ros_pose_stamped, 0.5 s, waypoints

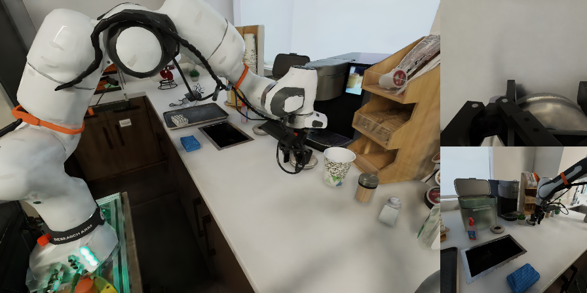R 686 -56 14, 0 2 -100, 3 100 2, 60. Camera 202 -547 484, 34 80 -49, 90 -43 -9
pose: {position: {x: 0.6860, y: -0.0556, z: 0.0137}, orientation: {x: -0.013, y: -1.000, z: -0.010, w: 0.001}}
gripper: {position: 0.0601}

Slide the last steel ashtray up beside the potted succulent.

pose: {position: {x: 0.7052, y: -0.0612, z: 0.0037}, orientation: {x: -0.017, y: -1.000, z: 0.003, w: 0.005}}
gripper: {position: 0.0600}
